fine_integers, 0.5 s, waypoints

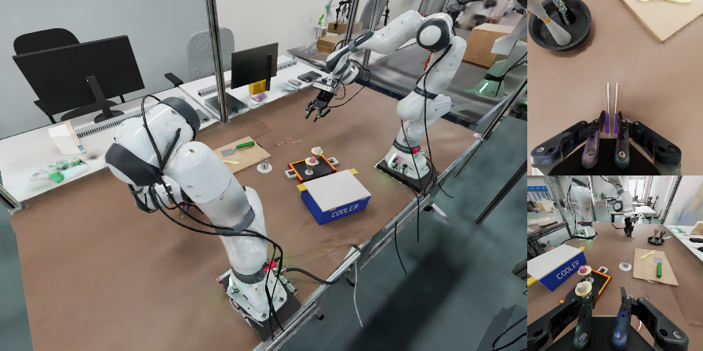R 414 -224 217, -14 81 -57, 99 16 0, 45. L 461 538 35, 20 -14 -97, -65 -76 -3, 27. Camera -352 753 964, 55 -46 -70, -64 -77 0
41419,-22417,21673,-14854,-17441,-7715,4523,46082,53771,3518,28691,-10617,3652,2654

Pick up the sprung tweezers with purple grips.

41411,-22408,21672,-14859,-17442,-7712,4537,49498,52638,2387,27283,-12130,4386,2651
